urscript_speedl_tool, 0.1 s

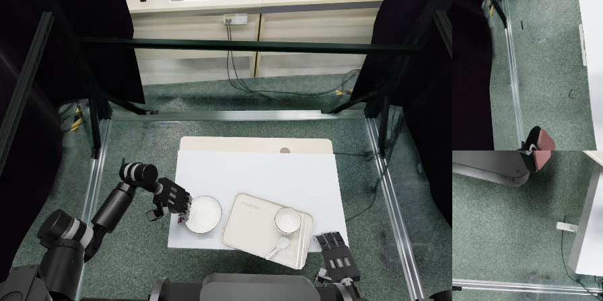R 401 1484 257, -72 65 27, 64 46 61, 117, tips -37 85 167, 67 209 226, 66 237 201, 64 256 169. L -302 1407 477, -13 62 -77, -21 -78 -59, 117, tips -32 -92 164, 53 -216 210, 44 -242 185, 47 -261 153. Camera 1524, 0 87 49, 100 0 0

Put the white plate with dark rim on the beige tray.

speedl(in_tool([0.000, 0.000, 0.000, 0.00, 0.00, 0.00]), a=5) # right
rq_move(1) # right
set_thumb([0.000, 0.000, 0.000]) # right
set_index([0.000, 0.000, 0.000]) # right
set_middle([0.000, 0.000, 0.000]) # right
set_ring([0.000, 0.000, 0.000]) # right
speedl(in_tool([-0.001, -0.008, 0.006, 0.00, 0.00, 0.00]), a=5) # left
rq_move(10) # left
set_thumb([0.000, 0.000, 0.000]) # left
set_index([0.000, 0.000, 0.000]) # left
set_middle([0.000, 0.000, 0.000]) # left
set_ring([0.000, 0.000, 0.000]) # left
